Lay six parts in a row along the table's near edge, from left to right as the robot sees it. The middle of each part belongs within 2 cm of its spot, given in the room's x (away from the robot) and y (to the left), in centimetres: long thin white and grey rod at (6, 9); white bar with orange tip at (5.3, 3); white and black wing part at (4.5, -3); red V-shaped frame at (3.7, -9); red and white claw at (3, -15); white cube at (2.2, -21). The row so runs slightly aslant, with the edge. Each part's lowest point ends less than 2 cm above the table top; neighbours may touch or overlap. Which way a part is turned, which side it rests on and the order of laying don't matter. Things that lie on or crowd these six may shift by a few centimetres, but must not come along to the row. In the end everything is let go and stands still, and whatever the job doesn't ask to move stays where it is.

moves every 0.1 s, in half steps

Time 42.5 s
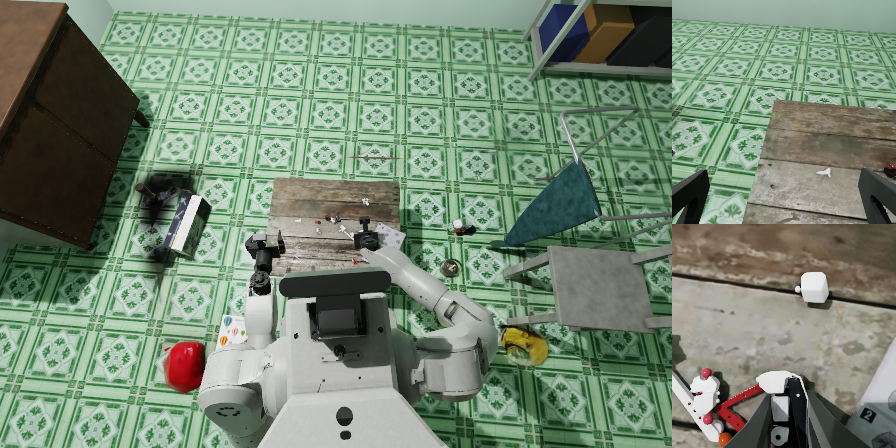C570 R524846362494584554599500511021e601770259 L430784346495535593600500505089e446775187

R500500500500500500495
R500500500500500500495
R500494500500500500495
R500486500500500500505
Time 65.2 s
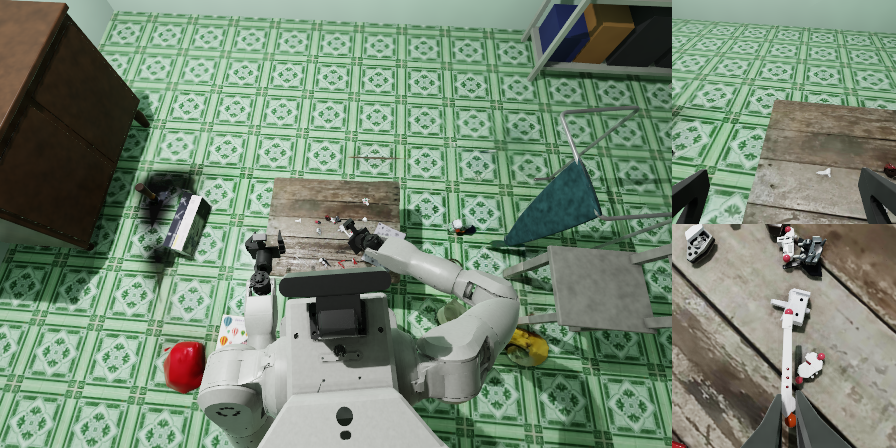C570 R510836355463584539574501567009e615755276 L430784346495535593600500505089e446775187

R460478473500496502500
R443486462500494502500
R441494462500494500500
R429498453500492502500
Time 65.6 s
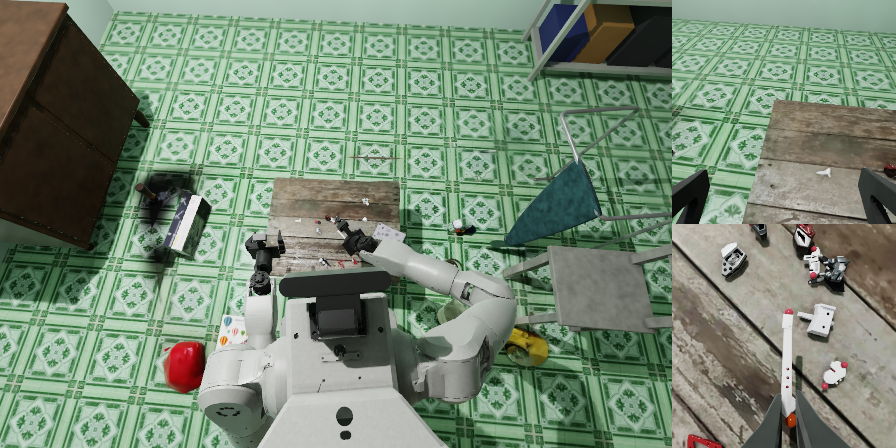C570 R505832352464584540573499568009e614756276 L430784346495535593600500505089e446775187

R425500449498492502500
R429500451500492502500
R452498471e481508511
R452498469e479508513
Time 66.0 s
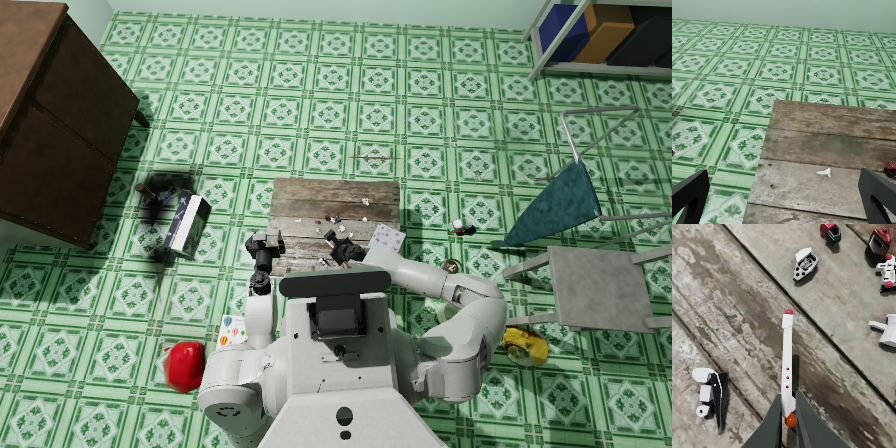C570 R491834340461584536569501572009e607761276 L430784346495535593600500505089e446775187

R446498466500496500500
R434492465500494502500
R450492476500494502500
R446500470500494502500
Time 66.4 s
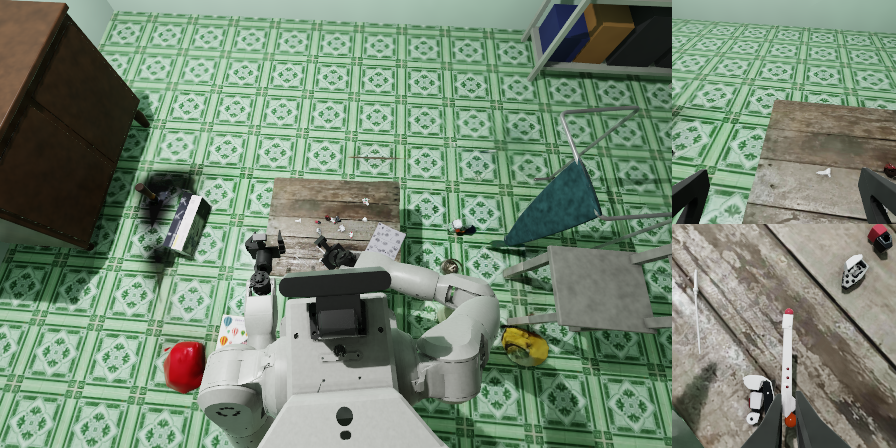C570 R482833335459584535567502574009e602763277 L430784346495535593600500505089e446775187

R444510464500494500500
R439510460
R458508473500496502500e475508512
R469520480e483502517
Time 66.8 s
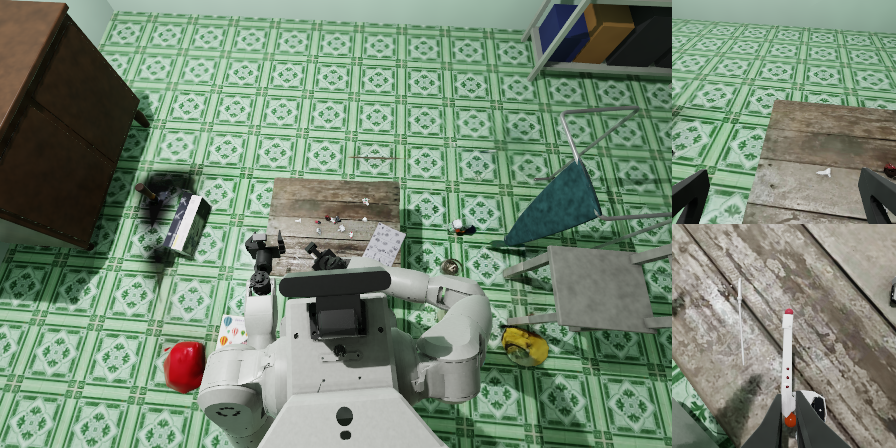C570 R473835328458584534565502576009e597766277 L430784346495535593600500505089e446775187

R483532489
R493532508502500498500
R490522505
R490518501
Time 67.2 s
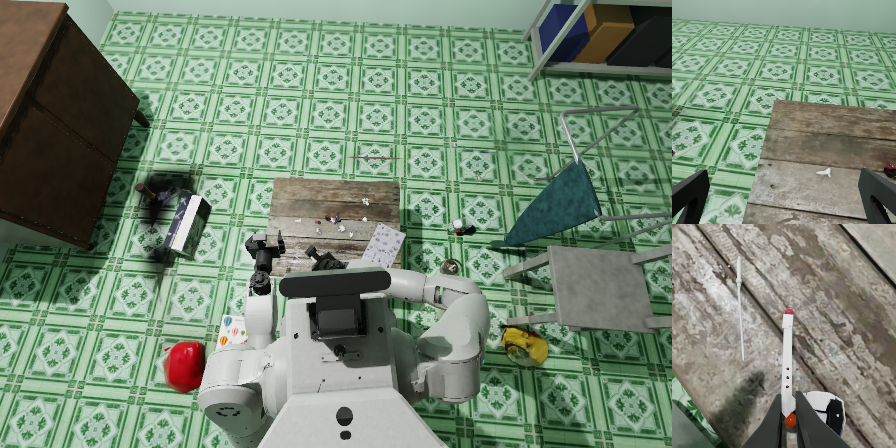C570 R473841328459585534565501576009e595766278 L430784346495535593600500505089e446775187

R486510495
R490510495
R494512500e497496512
R498518500e497496512
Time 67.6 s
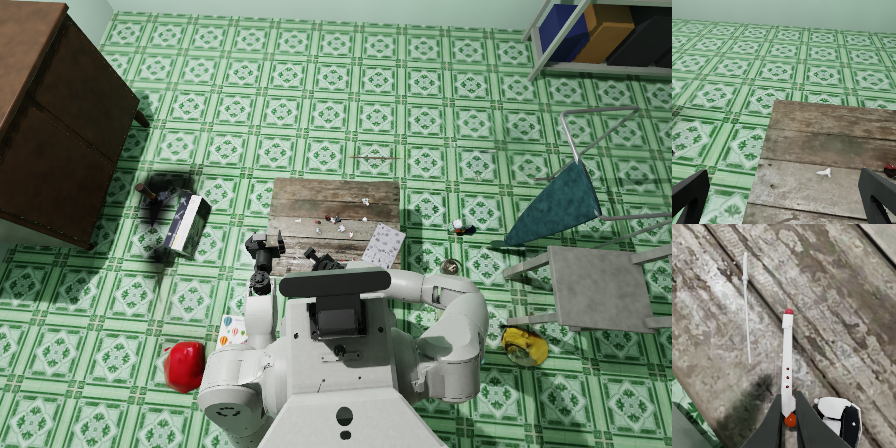C570 R472844326459585534565501576009e594767278 L430784346495535593600500505089e446775187

R498516502
R495508508
R494504504502498502514
R492500501502498502512
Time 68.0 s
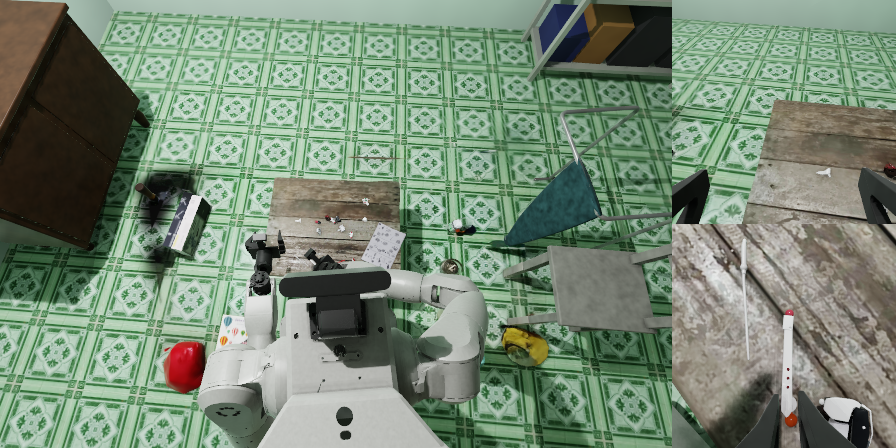C570 R472846327459585534565501576016e594767279 L430784346495535593600500505089e446775187

R496498506500500500508
R496498502
R496498500
R494498500
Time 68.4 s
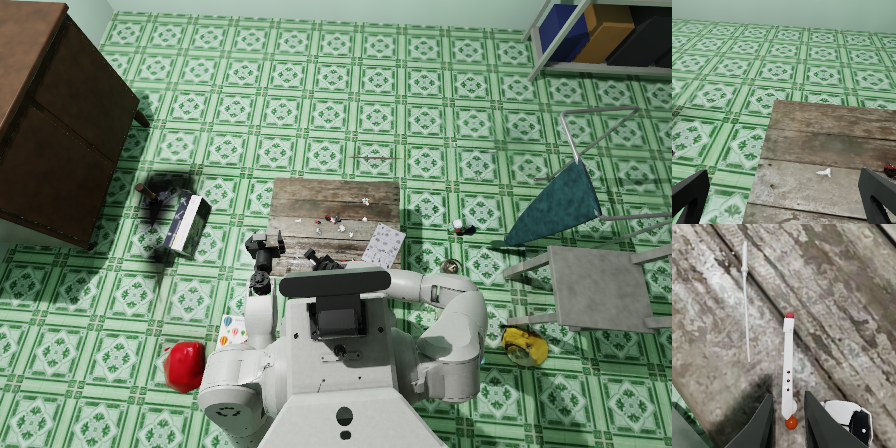C570 R472846327459585534564501577019e593767279 L430784346495535593600500505089e446775187

hold
hold
hold
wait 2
R502484500
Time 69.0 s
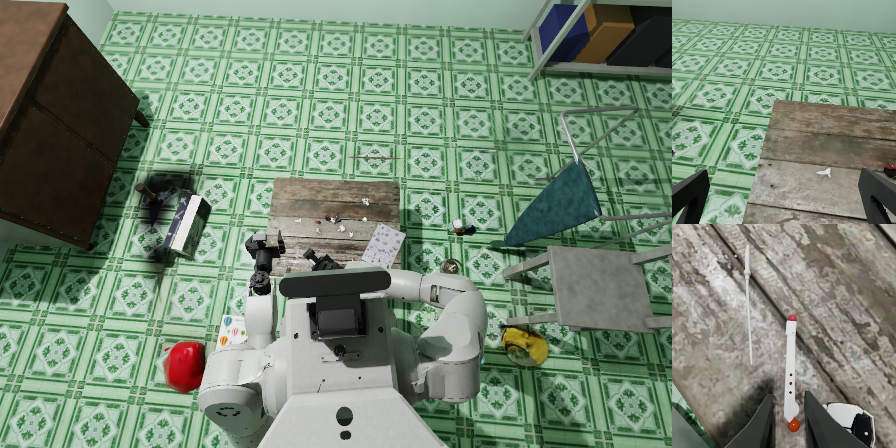C570 R472846327459585533564501577019e594766280 L430784346495535593600500505089e446775187

R500468500
R511440511500490502515
R522422526502482502515
R551444552504480500509
